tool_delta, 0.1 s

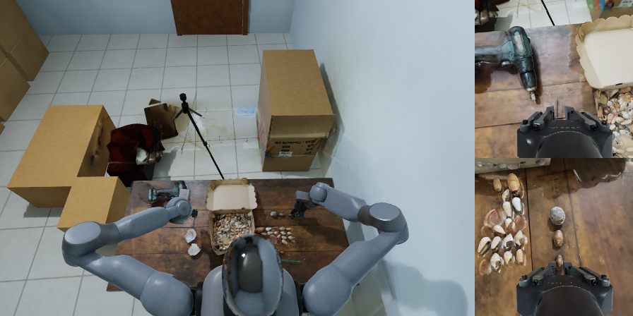R 305 1377 554, -28 96 2, 9 0 100, 13. L -224 1284 520, 3 95 30, 100 0 -10, 20. Camera 1393, 0 83 56, 100 -1 0

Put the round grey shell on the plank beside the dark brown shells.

R500500500500500500487 L500500500500500500501
